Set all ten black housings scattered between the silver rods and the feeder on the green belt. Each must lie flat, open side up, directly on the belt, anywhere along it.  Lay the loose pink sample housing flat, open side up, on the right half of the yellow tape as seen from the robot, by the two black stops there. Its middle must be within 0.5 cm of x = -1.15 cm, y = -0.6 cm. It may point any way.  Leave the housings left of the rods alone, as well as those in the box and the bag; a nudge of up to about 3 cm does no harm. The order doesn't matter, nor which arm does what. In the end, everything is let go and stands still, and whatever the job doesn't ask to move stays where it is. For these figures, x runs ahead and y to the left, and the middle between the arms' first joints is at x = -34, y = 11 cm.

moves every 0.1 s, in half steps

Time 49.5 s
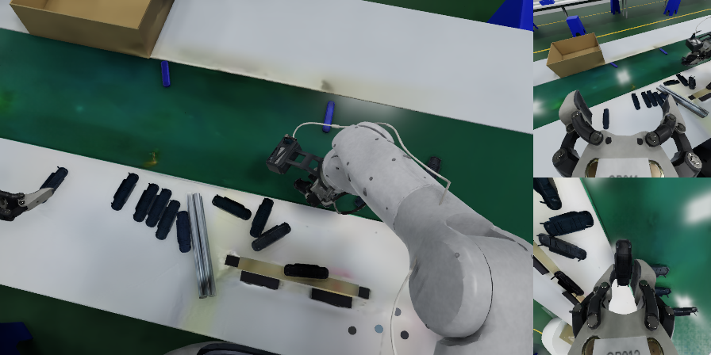C568 R525734339479597514556500583027e554623271 L403682333556526579582500442126e396703222

R462508547502492499490
R458508548500492500490
R474524531
R485538521
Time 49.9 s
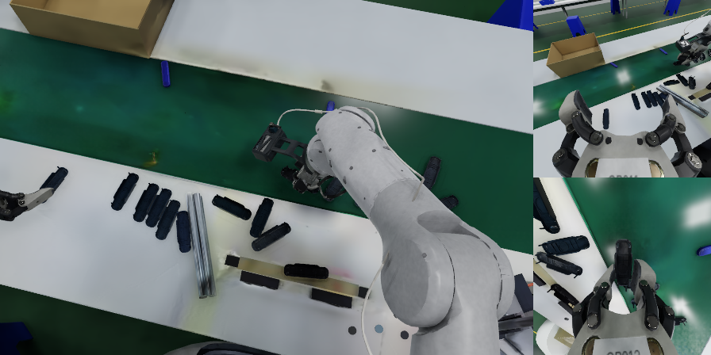C568 R518737347478597514553500585027e549632274 L403682333556526579582500442126e396703222

R494538508
R501532502e510530505
R502518501502498499514e513520502
R496508501501500502513
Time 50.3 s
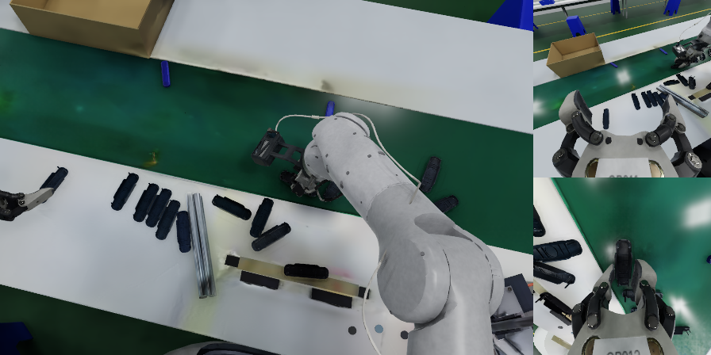C568 R518743347479597514553499585033e550638275 L403682333556526579582500442126e396703222

R496502501501500502510
hold
R500486500
R500472500
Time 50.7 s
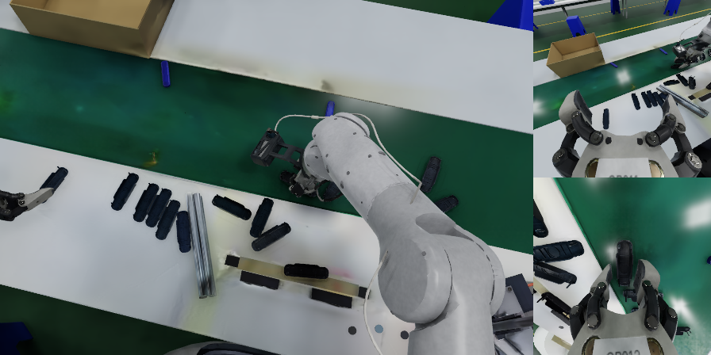C568 R518741347478597514553500585039e550637275 L403682333556526579582500442126e396703222

R501452502
R501440502
R501458502
R501484502e512496499
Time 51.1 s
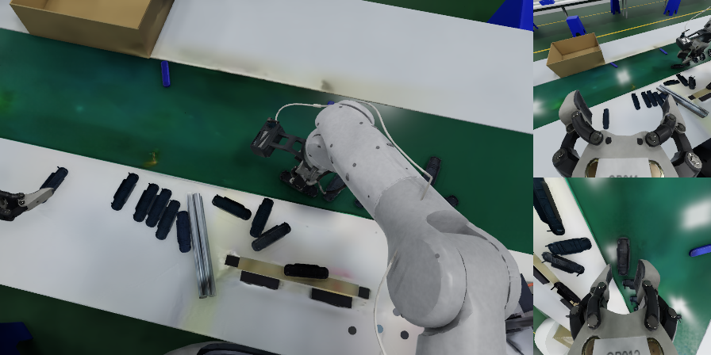C568 R518733348478597514552499585039e551631274 L403682333556526579582500442126e396703222

Re511506501
hold
hold
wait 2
R499502498e500500500
